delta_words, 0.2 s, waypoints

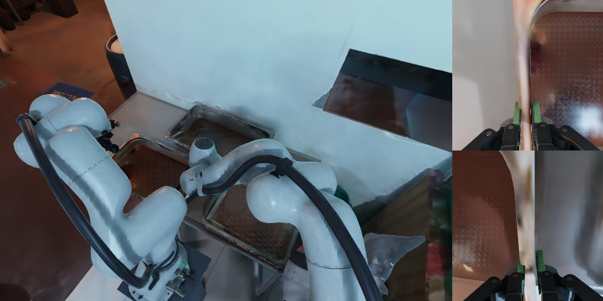R -152 1007 533, -21 98 -3, 87 18 -45, 17. L -571 1009 747, 24 97 7, 87 -18 -46, 17. Camera 1066, 0 80 60, 100 0 0

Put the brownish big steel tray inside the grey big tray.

R left 3 up 36 near 5 tipaway 0 close 16 L left 4 up 36 near 6 tipaway 0 close 17
